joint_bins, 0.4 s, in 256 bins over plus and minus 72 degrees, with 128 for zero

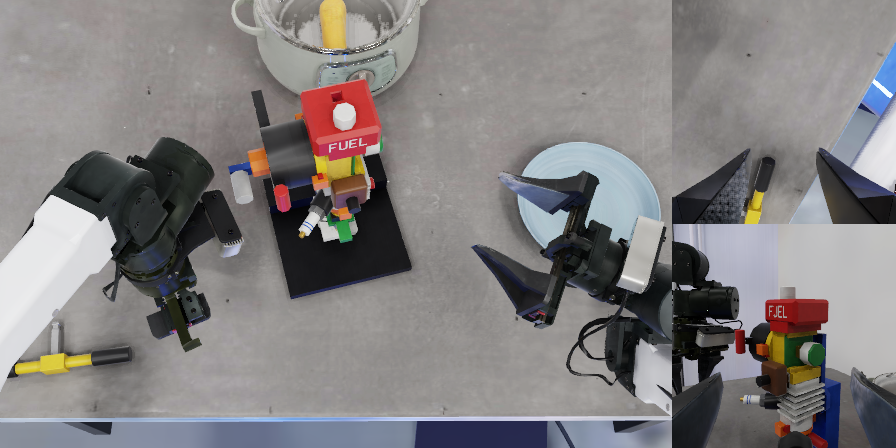R joints -2 78 22 92 -65 31, 280 -159 270, 42 88 21, 91 -42 -2, 79. L joints -28 89 82 -82 1 38, 236 177 154, -4 -1 -100, -92 -40 5, 41. Camera 2 6 878, 41 -1 -91, -2 -100 0

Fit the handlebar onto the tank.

128 128 128 128 128 128 232 115 145 107 131 89 121 116
